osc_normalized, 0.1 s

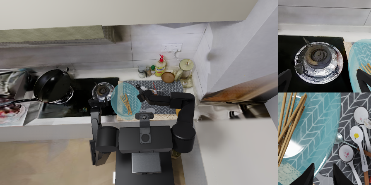R 423 6 139, 34 24 -91, 57 -82 0, 27. L 401 347 199, 93 1 -37, 2 -100 3, 99. Camera -171 23 1298, 48 0 -88, -3 -100 -2

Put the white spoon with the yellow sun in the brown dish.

[0.034, -0.088, -0.005, -0.007, -0.004, 0.037, 0.44, 0.000, 0.000, 0.000, 0.000, 0.000, 0.000, -0.99]
